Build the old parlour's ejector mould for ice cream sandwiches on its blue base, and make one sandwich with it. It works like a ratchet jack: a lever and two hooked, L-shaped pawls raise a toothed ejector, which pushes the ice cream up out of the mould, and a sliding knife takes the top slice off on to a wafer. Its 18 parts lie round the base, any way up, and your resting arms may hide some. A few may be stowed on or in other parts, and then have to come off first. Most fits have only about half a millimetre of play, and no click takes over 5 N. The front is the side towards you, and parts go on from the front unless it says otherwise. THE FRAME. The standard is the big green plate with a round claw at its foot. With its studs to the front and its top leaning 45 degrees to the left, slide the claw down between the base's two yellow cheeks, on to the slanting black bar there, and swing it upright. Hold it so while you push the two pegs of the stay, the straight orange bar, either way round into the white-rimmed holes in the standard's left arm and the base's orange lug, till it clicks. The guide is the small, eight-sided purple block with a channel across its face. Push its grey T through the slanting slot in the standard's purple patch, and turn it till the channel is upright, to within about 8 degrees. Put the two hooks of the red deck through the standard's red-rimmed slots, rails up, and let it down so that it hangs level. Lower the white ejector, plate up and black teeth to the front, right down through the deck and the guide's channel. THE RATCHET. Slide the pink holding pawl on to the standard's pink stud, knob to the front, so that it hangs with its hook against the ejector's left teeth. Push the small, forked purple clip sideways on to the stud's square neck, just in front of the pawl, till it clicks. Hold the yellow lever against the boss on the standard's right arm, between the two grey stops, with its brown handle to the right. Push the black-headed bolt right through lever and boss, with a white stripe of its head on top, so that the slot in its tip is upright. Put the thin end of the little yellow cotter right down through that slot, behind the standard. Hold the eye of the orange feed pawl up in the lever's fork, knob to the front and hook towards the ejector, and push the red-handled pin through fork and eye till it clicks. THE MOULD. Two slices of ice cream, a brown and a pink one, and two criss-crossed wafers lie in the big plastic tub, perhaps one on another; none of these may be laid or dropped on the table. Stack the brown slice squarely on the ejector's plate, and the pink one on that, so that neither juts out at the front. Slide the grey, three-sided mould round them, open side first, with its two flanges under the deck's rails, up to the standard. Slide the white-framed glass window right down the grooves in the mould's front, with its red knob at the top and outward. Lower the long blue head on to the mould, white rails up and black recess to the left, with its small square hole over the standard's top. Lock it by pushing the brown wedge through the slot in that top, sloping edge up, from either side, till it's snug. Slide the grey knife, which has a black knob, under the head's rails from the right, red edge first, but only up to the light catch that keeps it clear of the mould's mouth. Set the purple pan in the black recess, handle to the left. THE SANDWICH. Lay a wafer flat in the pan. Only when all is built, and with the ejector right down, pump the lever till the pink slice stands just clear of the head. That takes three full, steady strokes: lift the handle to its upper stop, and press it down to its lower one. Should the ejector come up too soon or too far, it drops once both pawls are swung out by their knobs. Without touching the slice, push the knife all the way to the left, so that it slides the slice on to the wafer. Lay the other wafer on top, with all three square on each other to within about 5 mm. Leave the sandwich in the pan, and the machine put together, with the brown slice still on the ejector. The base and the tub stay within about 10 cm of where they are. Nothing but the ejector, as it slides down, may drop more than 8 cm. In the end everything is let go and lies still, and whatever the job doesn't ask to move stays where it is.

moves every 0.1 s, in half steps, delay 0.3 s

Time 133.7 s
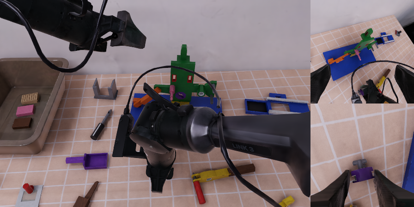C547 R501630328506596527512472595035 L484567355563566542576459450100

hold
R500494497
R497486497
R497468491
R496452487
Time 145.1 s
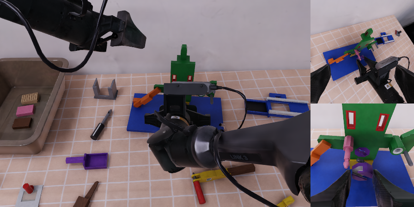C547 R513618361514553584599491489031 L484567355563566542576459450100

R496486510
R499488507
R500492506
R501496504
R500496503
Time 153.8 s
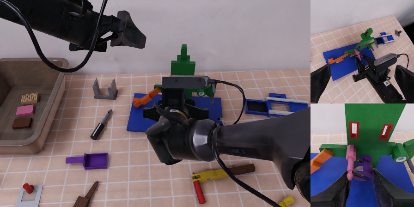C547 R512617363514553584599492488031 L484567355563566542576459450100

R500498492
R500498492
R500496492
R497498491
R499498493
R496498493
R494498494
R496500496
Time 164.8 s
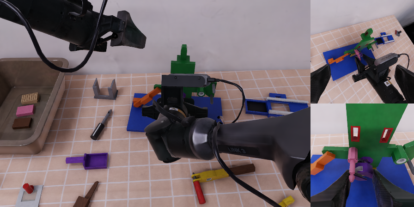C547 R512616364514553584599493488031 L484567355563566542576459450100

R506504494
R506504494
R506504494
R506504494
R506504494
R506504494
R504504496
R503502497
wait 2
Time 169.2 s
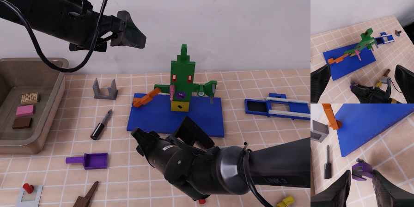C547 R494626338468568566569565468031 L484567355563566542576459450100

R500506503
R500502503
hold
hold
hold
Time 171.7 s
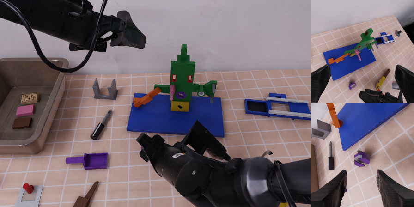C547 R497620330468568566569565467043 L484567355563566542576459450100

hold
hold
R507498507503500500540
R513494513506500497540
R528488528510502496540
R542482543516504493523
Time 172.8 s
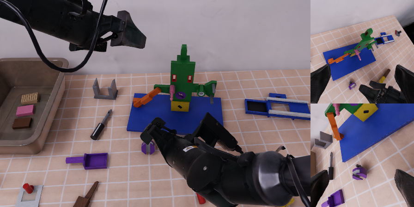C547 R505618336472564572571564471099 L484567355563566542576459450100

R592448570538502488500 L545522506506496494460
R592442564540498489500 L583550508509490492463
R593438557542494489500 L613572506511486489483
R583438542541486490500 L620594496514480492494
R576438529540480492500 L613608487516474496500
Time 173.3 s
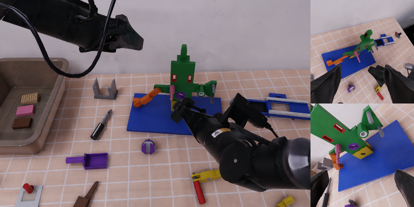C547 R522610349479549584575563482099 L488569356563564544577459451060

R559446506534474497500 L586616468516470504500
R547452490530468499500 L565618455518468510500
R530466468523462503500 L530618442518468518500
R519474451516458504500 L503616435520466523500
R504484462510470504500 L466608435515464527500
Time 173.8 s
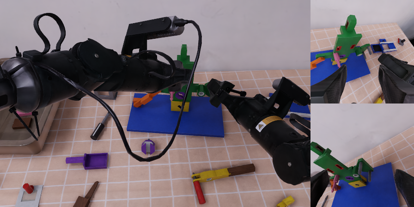C547 R540600356472528592580560506099 L511588351557558558582462457049

R496492479504482504500 L444602437513462530500
R496494493503494503500 L425590444507464530500
L414582450504466530500
L406570453504468533500
L401560451505468534500
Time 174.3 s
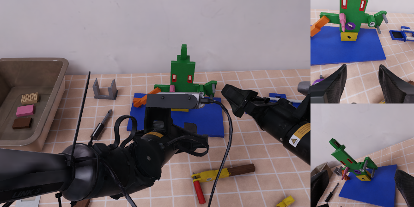C547 R543596350455520587576560526099 L510611337533559574594479475049

L431538467506480525500
L461520483504490516500
L484506493503498509500
L493504496
L494506494
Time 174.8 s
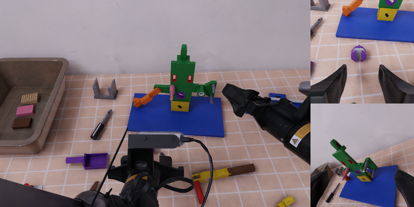C547 R543595350454519587575561526099 L494622329506560579600496495049

L494504497
L494504497
L496504499
hold
hold
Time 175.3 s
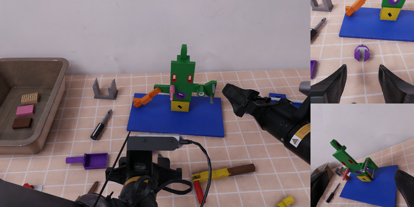C547 R543595350454519587575561526099 L493623329505560580600498496049

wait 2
L504508513
L504518527
L505522534
L507518538
L510514533500498494500
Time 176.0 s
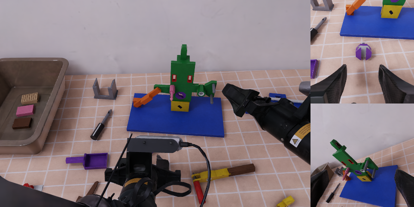C547 R543595350454519587575561526100 L492624329504560580600501495049

L510512527500498494500
L510508518500500494500
L508506517500500494500
L507506518499500493500
L507508521499498493500
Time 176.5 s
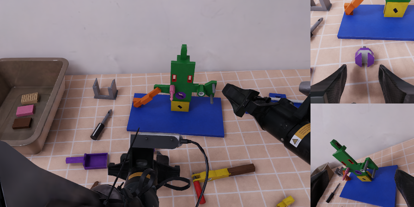C547 R543595350454519587575561526100 L492628334503559581600503495049

L507508521497498494500
L507506516
L506502511
L506500509
L507500507
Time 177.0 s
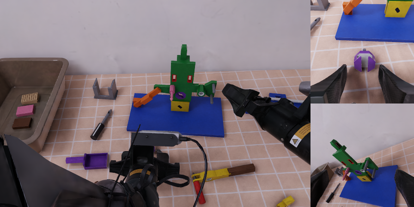C547 R543595350454519587575561526100 L492630337503559581600502495049

L507498507
L507498507500500494473
L504498504500500497473
L503500503500500497487
L501500501499500499492
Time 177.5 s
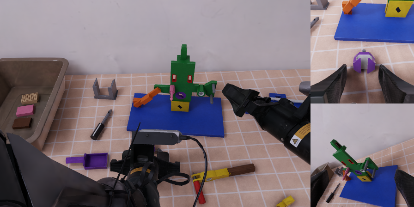C547 R543595350454519587575561526100 L493631338503560580600501495043

L500500500500500500492
L500500500500500500492
hold
hold
hold
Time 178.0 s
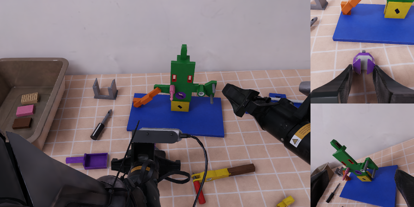C547 R543595350454519587575561526100 L493631338504560580600500495031

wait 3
R493500510497498494500 L500488500
R486498517493498490500 L500478500
R473492530487496479500 L499456507506498500490
R462486538482496470500 L497436517511496497490
R459478538479496465500 L501438538526492492490
R463472531476498462500 L504446558538490485490
R472462517475500460500 L525462568547494468490
R476454507475502460500 L545478568547500454490
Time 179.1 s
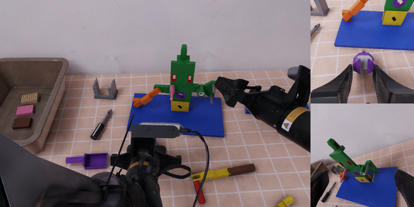C547 R540594355456529585581554523100 L494625339504558582600499495031

R486444491476504462500 L565488557540506438490
R493436482476504465500 L573488546532510429490
R499456482483504474500 L571484534520508427490
R499480487489502486500 L563480530510506425490
R499500493493502496500 L552474530503500429490
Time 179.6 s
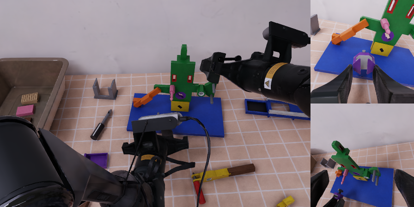C547 R534584358466552578592535516100 L501622351514532594596474494031

R499502496 L542472534498496435490
L529476541496496450490
R496498499 L521482547497496466490
L511492534499498482490
L503498517499500493490
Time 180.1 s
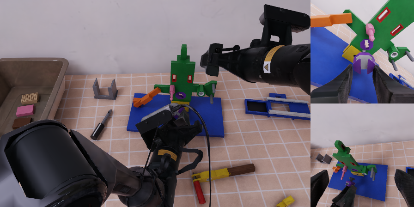C547 R534580356472559575595528513100 L513620358527518595573432492031

L501500504
hold
hold
L499496501
hold
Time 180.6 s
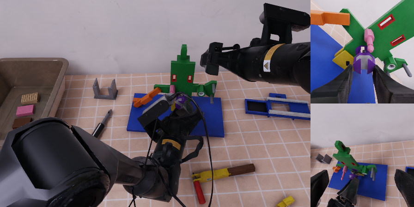C547 R534580356472560575595528513100 L515619363528516595565424494031

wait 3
L497500503
L496500504497502500490
L496500504
hold
hold
L500496497
L500496497
hold
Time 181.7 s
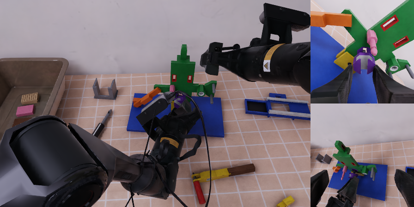C547 R534580356472560575595528513100 L514619364529518594565425494031

hold
hold
hold
hold
hold
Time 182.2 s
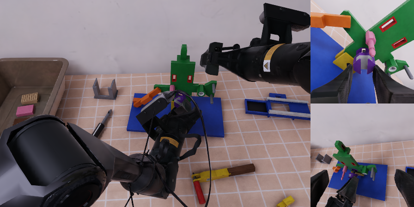C547 R534580356472560575595528513100 L514619364529517594565424494031

L501500501
hold
L501500504
L500500506
L501500510
L503498514
L503498514
L500498511
L500502508
L500502508
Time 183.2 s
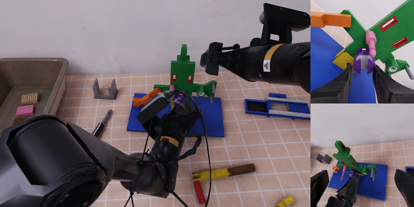C547 R534580356472560575595528513100 L515619364529518594565424495031

L501500507
L501500507
L500502506
hold
hold
hold
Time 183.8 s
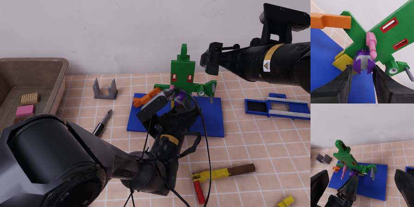C547 R534580356472560575595528513100 L515619365529518594565424495031

hold
L500498503
L500498506
L500498511
L501498516
L500498514
L500498508
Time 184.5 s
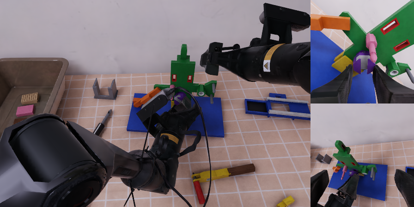C547 R534580356472560575595528513100 L515619366529518594565424494031

L500498503
hold
hold
L500498500500500506490
L500500500503500511490
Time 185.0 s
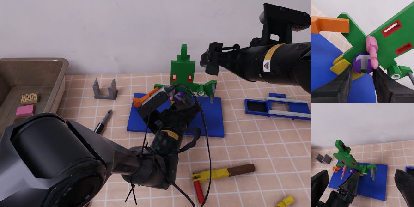C547 R534580356472560575595528513100 L515619368529518594565424494031

L500500500503498514490
L500498500503498517490
L500498500503498517490
L500500500503498517490
L500500500501498516490
L500498500500498517490
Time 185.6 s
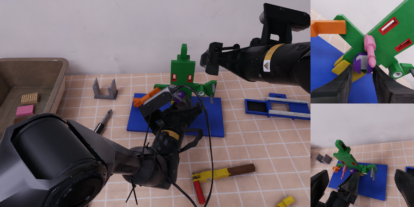C547 R534580356472560575595528513100 L515619368528519594572431493031

L500498500500498517490
L500500500500500517490
L500500500500500517490
L500498500500498517490
L500498500500498517490
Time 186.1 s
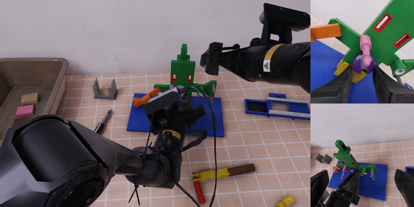C547 R534580356472560575595528513100 L515619368525520595580440492031

L500500500500498517490
L500500500500500517490
L499498501500500517490
L500500500498500516490
L500500500498498516490
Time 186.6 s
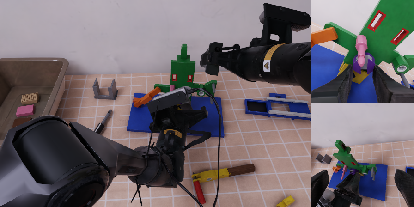C547 R534580356472560575595528513100 L514619368522522595587451491031

L500498500498498516490
L499498501500498517490
L500500500501500516490
L500500500501500516490
L500498500501498516490
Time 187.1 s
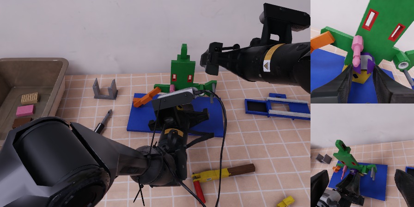C547 R534580356472560575595528513100 L514619368519524595592462491031

L500498500501498516490
L499498501500498517490
L500500500501498516490
L500500500501498516490
L499500501501498516490
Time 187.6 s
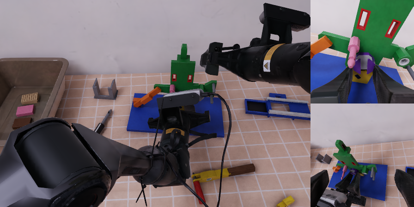C547 R534580356472560575595528513100 L514619368516525595596474490031

L499498501501500516490
L500498500503500517490
L500498500503498517490
L499498501501498516490
L499498501503498517490
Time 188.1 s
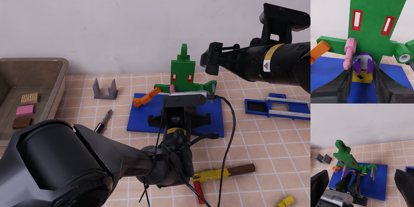C547 R534580356472560575595528513100 L514619368514526596599486490031

L500498500503498517490
L500498500503498511490
hold
hold
hold
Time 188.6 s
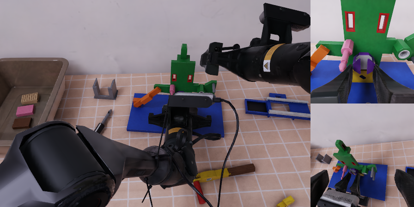C547 R534580356472560575595528513100 L513619368510526596599499490031

hold
hold
hold
hold
hold
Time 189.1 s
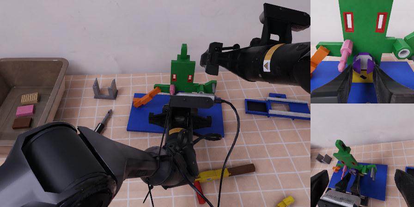C547 R534580356472560575595528513100 L513619368510526596599500490031

hold
L503498500501500499514
L503498500501500499507
L501500499
L497504497
L497504497
L497506497
